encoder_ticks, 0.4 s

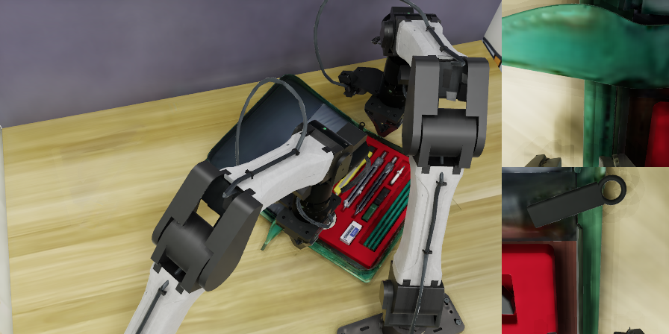R joints -21 117 90 -62 1 -57, 360 -367 48, -1 -1 -100, 58 -81 0, 14. L joints -61 130 105 -69 1 -96, 200 -137 24, -5 7 -100, 56 -82 -8, 14. Camera -249 109 989, 53 -18 -83, -32 -95 0
1810,3385,3072,1337,2056,1403,14,1352,3533,3243,1263,2056,959,14

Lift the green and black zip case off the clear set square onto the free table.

1811,3389,3058,1349,2051,1402,13,1358,3507,3223,1294,2051,969,13
